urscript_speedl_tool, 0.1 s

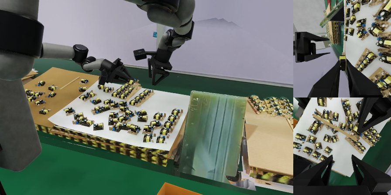R 25 371 829, -33 94 8, -22 -16 96, 53. L -69 395 869, 87 43 -24, -41 90 11, 16. Camera 522, 0 48 88, 100 0 0

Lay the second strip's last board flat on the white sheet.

speedl(in_tool([0.078, 0.073, 0.000, -0.10, 0.23, 0.55]), a=5) # right
rq_move(103) # right
speedl(in_tool([0.000, 0.000, 0.000, 0.00, 0.00, 0.00]), a=5) # left
rq_move(255) # left
